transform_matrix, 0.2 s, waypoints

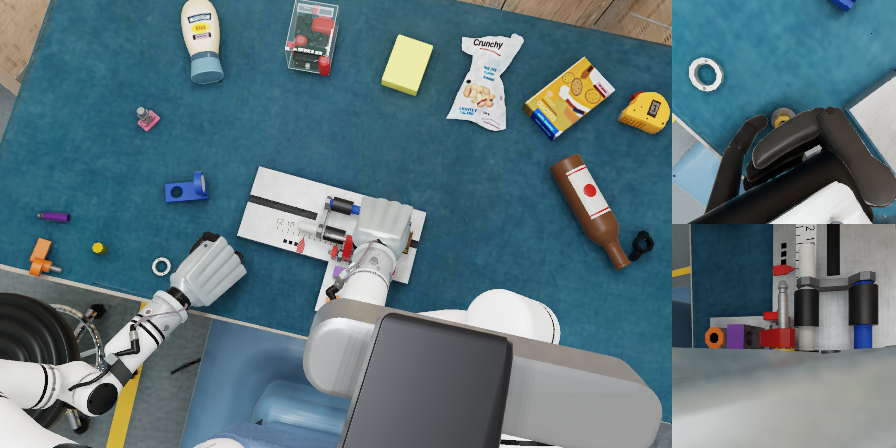R 370 -12 88, -22 36 -91, 96 -6 -26, 15, tips -30 86 132, -34 115 131, -30 80 72, -46 83 67, -64 89 60. L 297 249 21, 12 13 -98, 73 -69 0, 33, tips 34 77 135, 39 125 133, 32 81 71, 49 85 65, 65 90 57. Camera 194 1 1125, 19 4 -98, 20 -98 0
right matrix: 0.152 0.963 -0.222 0.370 0.930 -0.064 0.361 -0.012 0.333 -0.261 -0.906 0.088; gripper: 0.015; thumb: -0.030 0.086 0.132; index: -0.034 0.115 0.131; middle: -0.030 0.080 0.072; ring: -0.046 0.083 0.067; little: -0.064 0.089 0.060
left matrix: 0.676 0.727 0.125 0.297 0.715 -0.687 0.132 0.249 0.182 0.000 -0.983 0.021; gripper: 0.033; thumb: 0.034 0.077 0.135; index: 0.039 0.125 0.133; middle: 0.032 0.081 0.071; ring: 0.049 0.085 0.065; little: 0.065 0.090 0.057

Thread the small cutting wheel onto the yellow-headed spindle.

right matrix: 0.153 0.963 -0.222 0.370 0.930 -0.064 0.361 -0.012 0.333 -0.261 -0.906 0.088; gripper: 0.000
left matrix: 0.678 0.725 0.126 0.297 0.712 -0.689 0.132 0.249 0.183 0.000 -0.983 0.016; gripper: 0.035; thumb: 0.034 0.077 0.134
